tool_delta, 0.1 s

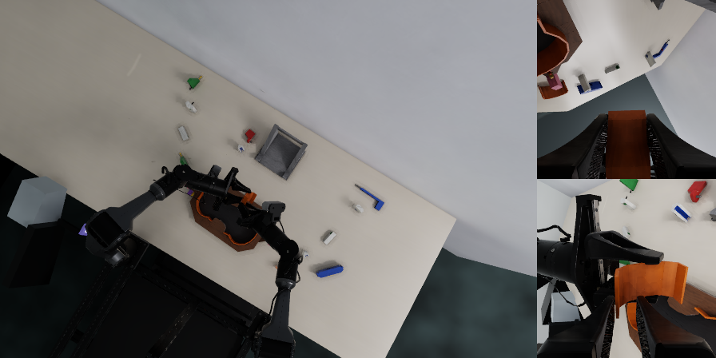R -84 1106 2, -63 50 59, 64 77 3, 19. L -88 1140 42, 86 45 -25, 46 -44 77, 36. Camera 1314, -1 100 8, 100 1 0

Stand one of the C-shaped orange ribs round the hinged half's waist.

R502501507499501499499 L501502498499501500464
